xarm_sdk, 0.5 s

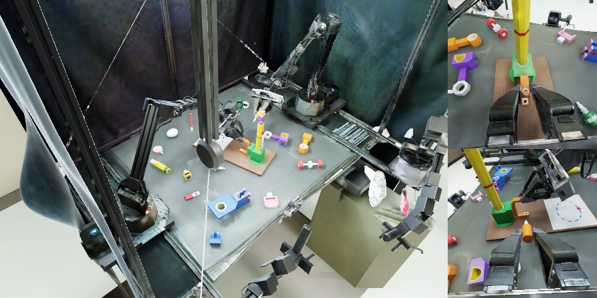R 57 -172 124, -29 89 -35, 96 26 -13, 14. L 14 -43 91, -83 -25 -50, -29 96 0, 12. Camera -682 661 1017, 54 -46 -71, -66 -75 0
right.set_servo_cartesian([57.2, -171.5, 124.3, -159.3, -68.2, 86.0])
right.set_gripper_position(194)
left.set_servo_cartesian([14.3, -42.8, 91.0, 179.7, -59.8, -162.7])
left.set_gripper_position(170)

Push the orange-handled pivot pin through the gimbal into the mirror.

right.set_servo_cartesian([57.1, -171.5, 124.3, -159.6, -68.2, 86.2])
right.set_gripper_position(0)
left.set_servo_cartesian([15.0, -31.9, 87.0, 213.7, -54.7, -190.9])
left.set_gripper_position(0)
